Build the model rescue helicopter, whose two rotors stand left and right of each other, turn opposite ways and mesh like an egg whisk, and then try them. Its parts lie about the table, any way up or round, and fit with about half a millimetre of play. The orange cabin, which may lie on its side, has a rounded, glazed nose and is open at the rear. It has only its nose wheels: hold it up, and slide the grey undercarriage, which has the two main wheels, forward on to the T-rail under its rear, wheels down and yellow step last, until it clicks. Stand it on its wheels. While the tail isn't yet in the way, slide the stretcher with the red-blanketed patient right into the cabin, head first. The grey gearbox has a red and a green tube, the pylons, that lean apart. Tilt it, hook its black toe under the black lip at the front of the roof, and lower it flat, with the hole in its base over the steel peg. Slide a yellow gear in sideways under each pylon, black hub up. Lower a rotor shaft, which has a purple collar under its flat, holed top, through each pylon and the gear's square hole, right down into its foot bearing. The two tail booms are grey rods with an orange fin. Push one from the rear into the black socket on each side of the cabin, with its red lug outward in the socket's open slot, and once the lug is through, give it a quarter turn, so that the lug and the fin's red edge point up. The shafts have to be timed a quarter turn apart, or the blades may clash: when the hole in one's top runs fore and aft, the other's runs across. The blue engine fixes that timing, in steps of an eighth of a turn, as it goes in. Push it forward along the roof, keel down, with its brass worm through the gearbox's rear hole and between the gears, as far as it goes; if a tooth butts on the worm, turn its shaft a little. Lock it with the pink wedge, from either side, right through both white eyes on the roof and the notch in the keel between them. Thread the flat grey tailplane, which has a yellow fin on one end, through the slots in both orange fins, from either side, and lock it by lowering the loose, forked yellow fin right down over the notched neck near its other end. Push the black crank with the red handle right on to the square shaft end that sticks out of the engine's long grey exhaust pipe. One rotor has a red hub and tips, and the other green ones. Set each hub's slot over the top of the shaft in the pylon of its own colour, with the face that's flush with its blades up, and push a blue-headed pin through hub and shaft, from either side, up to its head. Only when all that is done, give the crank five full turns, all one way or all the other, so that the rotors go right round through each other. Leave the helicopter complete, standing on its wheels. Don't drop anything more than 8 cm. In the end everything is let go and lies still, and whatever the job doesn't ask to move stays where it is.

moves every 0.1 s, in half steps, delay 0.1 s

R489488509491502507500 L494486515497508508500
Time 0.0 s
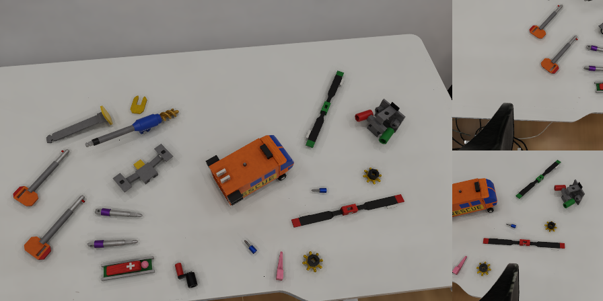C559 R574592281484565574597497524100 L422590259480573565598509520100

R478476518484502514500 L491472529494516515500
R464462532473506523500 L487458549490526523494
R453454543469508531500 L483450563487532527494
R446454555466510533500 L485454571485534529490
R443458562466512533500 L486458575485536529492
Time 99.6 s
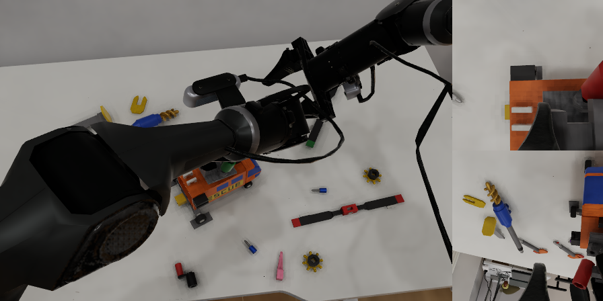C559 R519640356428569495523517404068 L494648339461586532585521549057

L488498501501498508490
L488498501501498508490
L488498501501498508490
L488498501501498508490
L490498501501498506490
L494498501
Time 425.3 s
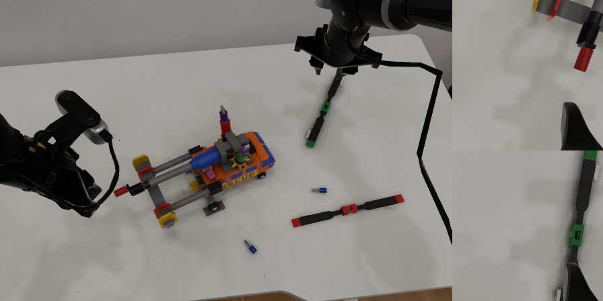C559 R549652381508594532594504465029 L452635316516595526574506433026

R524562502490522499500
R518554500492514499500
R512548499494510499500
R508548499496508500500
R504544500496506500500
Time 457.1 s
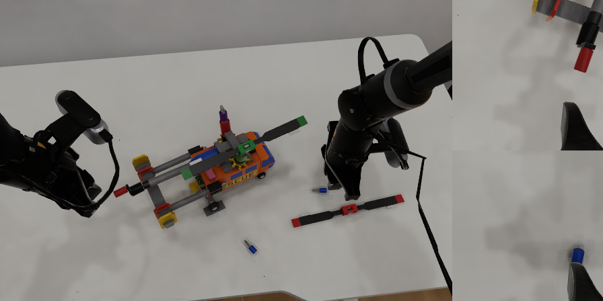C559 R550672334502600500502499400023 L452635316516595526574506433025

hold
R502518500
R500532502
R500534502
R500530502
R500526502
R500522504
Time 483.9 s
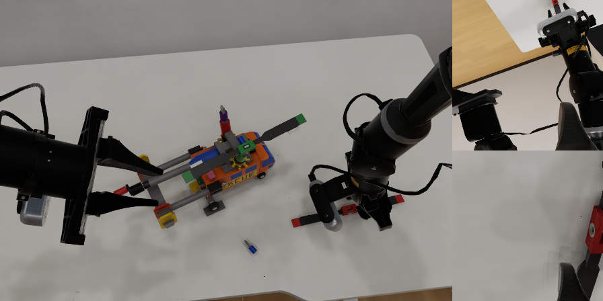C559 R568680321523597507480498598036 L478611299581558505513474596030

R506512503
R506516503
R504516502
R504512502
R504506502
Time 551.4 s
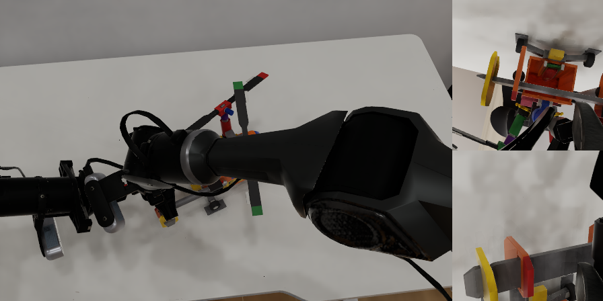C559 R471660325482593533463463585013 L456661319583549529457523587011

L515510471
L517508468
L520504466496504498490
L520500466498506498490
L520494466498508498490
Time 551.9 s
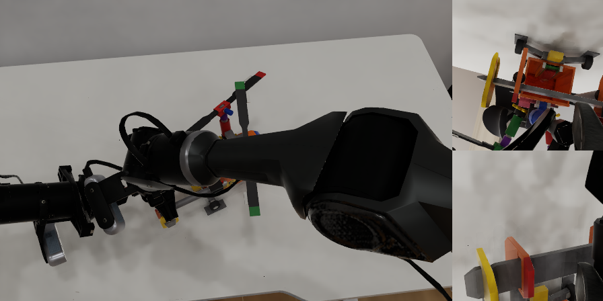C559 R471660325482593532462463585013 L456662318581549532453524585011

R502498504 L521488468498510496490
R501498506 L523484468498510496490
R501500506 L524480466498510496490
R501500506 L524480466497512494490
R501500506 L524482466495512493490
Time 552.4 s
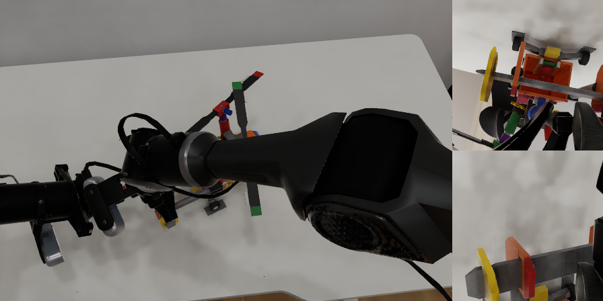C559 R471660324482593532461463584013 L456659318580550533452521585011

R500500504 L523484470495512493490
L521486474495510493490
L516490480494510495490
L512494485494508495490
L509498487494506497490
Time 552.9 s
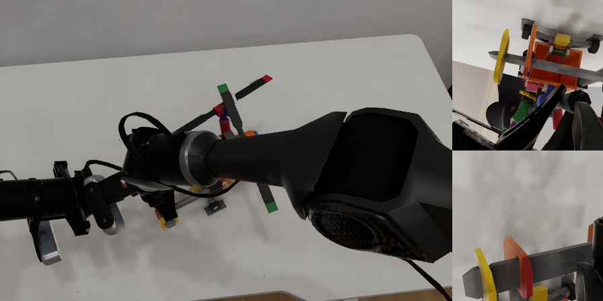C559 R471660325482593533463463585013 L457655316582548530455523586011

L509502489496506498490
L507502491
L507502493
L507504493
L507504493
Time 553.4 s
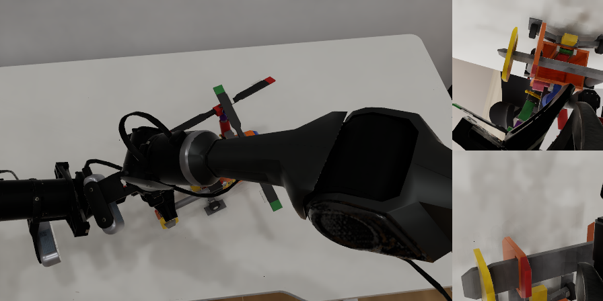C559 R471660325482593533463463585013 L458655315583548529456525586011

L505504494
L504502496
L502502498
hold
hold
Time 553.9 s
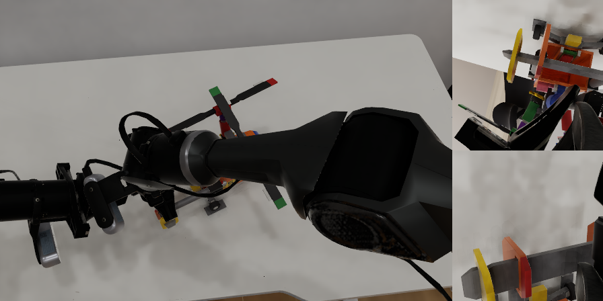C559 R471660325482593533463463585013 L458655315583548527457525587011

hold
hold
hold
hold
hold
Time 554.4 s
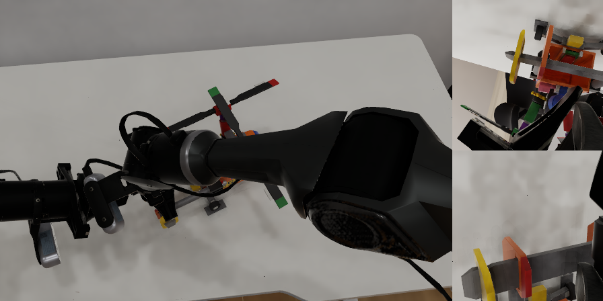C559 R471660325482593533463463585013 L458655314584548527458525587011

hold
hold
L497498506
L495494512
L493494513
L493496513
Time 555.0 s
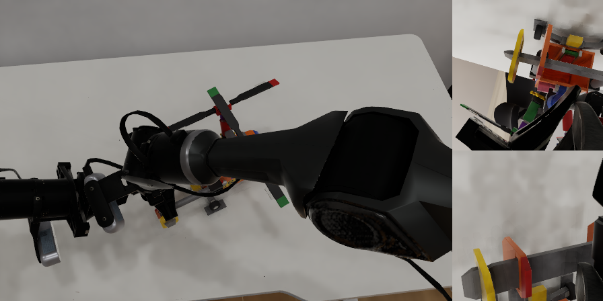C559 R471660325482593533463463585013 L458655315584548526458526587011

L493498513
L491500513
L491502513
L493504511
L493504509
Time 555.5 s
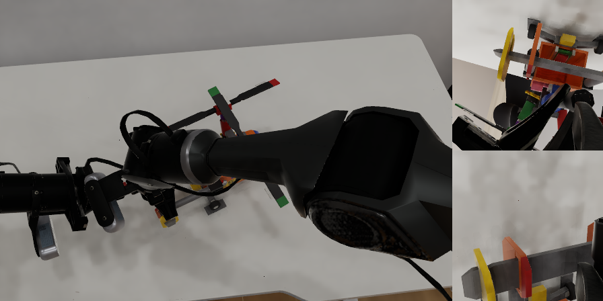C559 R471660325482593533463463585013 L457656318584548526458525587011

L493506509
L495506508
L495508508
L495508506
L495510506
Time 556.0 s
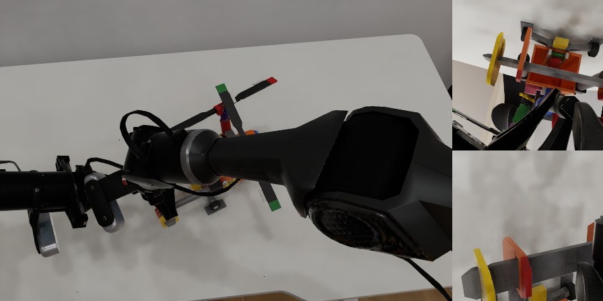C559 R471660325482593533463463585013 L456657319583548527458525587011

L496510504
L498510504
L498508502
L498508500
L498510498
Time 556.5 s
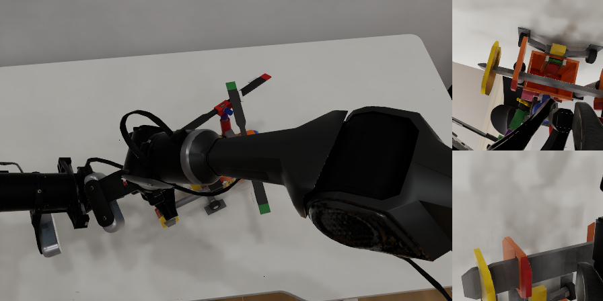C559 R471660325482593533463463585013 L456660319584548526458526587011

L500510496
L500510496
L501510494
L503510492
L503508490
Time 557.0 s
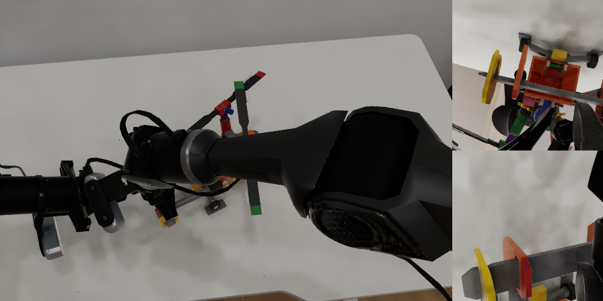C559 R471660325482593533463463585013 L456662319584548526459525588011

L503508490
L503506490
L503506488
L505504486
L506502485
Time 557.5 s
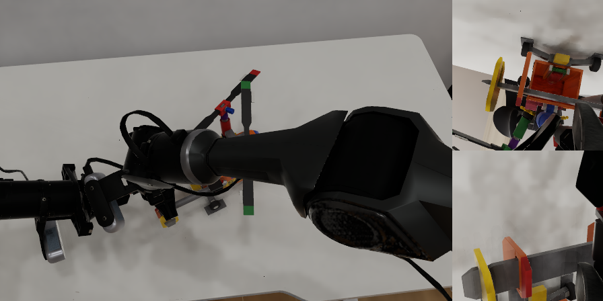C559 R471660325482593533463463585013 L457663318584548527458525588011

L506500485
L506498485
L506496485
L506494485
L505492488
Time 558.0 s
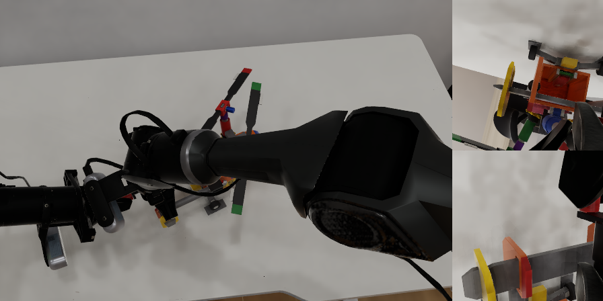C559 R471660325482593533463463585013 L458663315584548526458526587011

L503490490
L503488490
L503486492
L503484492
L501484494
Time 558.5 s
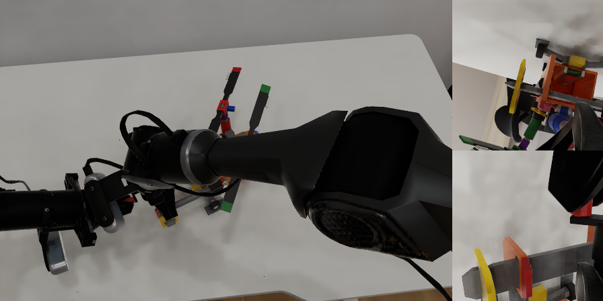C559 R471660325482593533463463585013 L459662313584547526458527587011

L501482494
L500486498
L498490500
L498492500
L498492500
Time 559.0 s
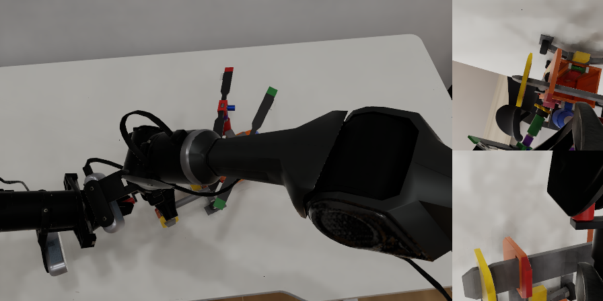C559 R471660325482593533463463585013 L459660313584547526458526587011

L498494500
L498494500
L498496502
hold
hold
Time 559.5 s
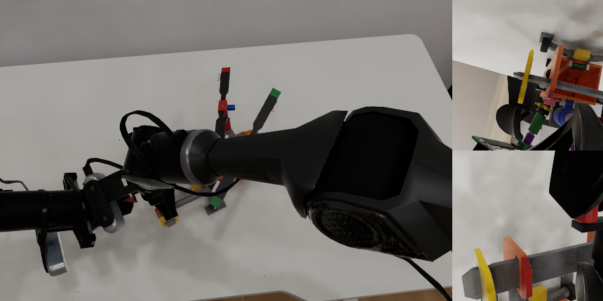C559 R471660325482593533463463585013 L459660312584547526458525587011

hold
hold
hold
L498496502
L498490502
L498488502
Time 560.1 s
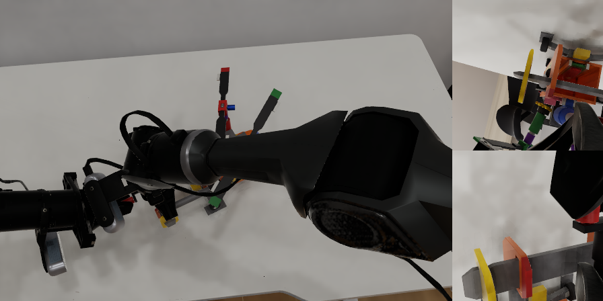C559 R471660325482593533463463585013 L459659312584548527458525587011

L498486502
L498488504
L497488506
L496490504
L495490506
